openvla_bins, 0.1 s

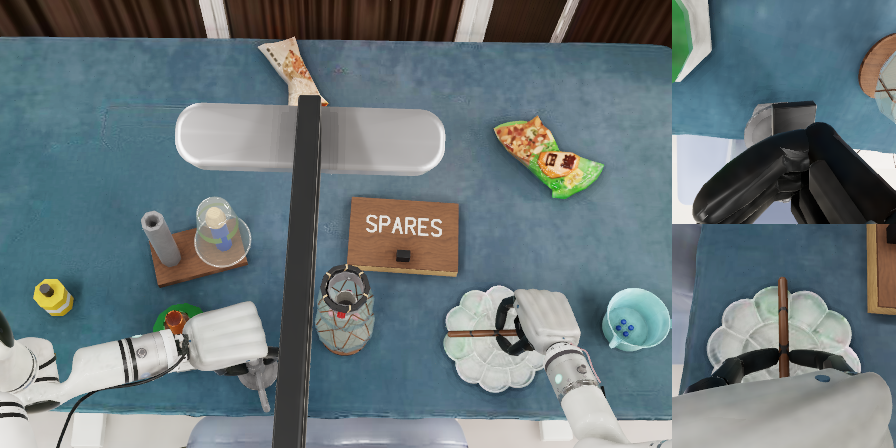R 255 172 1216, -52 36 78, -1 -91 41, 9, tips 3 104 112, -12 115 144, -18 70 92, -34 75 80, -51 77 69. L -119 207 1140, 27 56 79, 94 -34 -8, 24, tips -2 98 117, 17 122 145, 20 69 88, 37 74 78, 53 77 69. Camera 1209, 0 -42 -91

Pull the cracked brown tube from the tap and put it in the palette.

128 128 128 128 128 128 0 128 128 128 128 128 128 128 128 128 128 128 128 128 128 128 128 128 129 128 128 128 20 128 128 128 128 128 128 128 128 128 128 128 128 128 128 128
